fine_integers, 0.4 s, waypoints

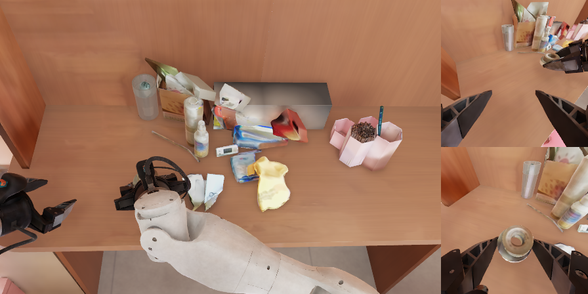R 477 113 54, 72 24 -65, 31 -95 -1, 58. L 436 295 84, 66 -46 -59, -57 -82 0, 79. Camera 3 -6 849, 59 -5 -81, -3 -100 4
47706,11315,5377,-26987,-4263,-12491,5848,43600,29530,8428,24592,-7742,12545,7915

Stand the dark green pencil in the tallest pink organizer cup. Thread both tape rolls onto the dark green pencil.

48124,5670,8330,-26861,-4487,-12557,1764,43604,29538,8441,24602,-7743,12530,7960
